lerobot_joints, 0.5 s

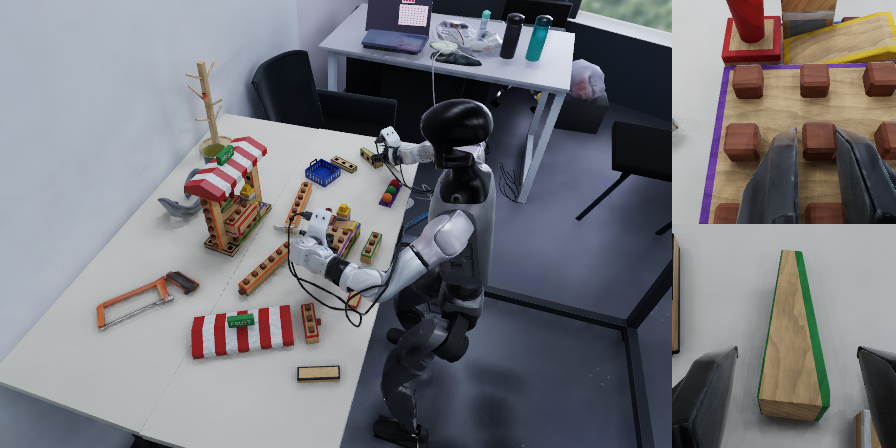R joints 0 -76 20 0 94 -8 -32, 282 -406 46, 72 -49 -50, -56 -83 0, 49. L joints -57 45 -37 26 -29 4 -75, 303 41 85, -7 -87 -49, -100 9 -1, 13. Camera 13 864 972, 23 -68 -70, -95 -31 0
{"right_j1.pos": 0.0, "right_j2.pos": -75.8, "right_j3.pos": 20.5, "right_j4.pos": 0.5, "right_j5.pos": 94.2, "right_j6.pos": -8.4, "right_j7.pos": -32.0, "right_grip.pos": 60, "left_j1.pos": -57.0, "left_j2.pos": 44.7, "left_j3.pos": -37.4, "left_j4.pos": 25.7, "left_j5.pos": -28.9, "left_j6.pos": 4.5, "left_j7.pos": -75.4, "left_grip.pos": 16}

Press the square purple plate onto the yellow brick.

{"right_j1.pos": 0.0, "right_j2.pos": -75.8, "right_j3.pos": 20.5, "right_j4.pos": 0.5, "right_j5.pos": 94.2, "right_j6.pos": -8.4, "right_j7.pos": -32.0, "right_grip.pos": 61, "left_j1.pos": -55.8, "left_j2.pos": 44.4, "left_j3.pos": -40.9, "left_j4.pos": 28.9, "left_j5.pos": -27.6, "left_j6.pos": 3.8, "left_j7.pos": -74.5, "left_grip.pos": 1}
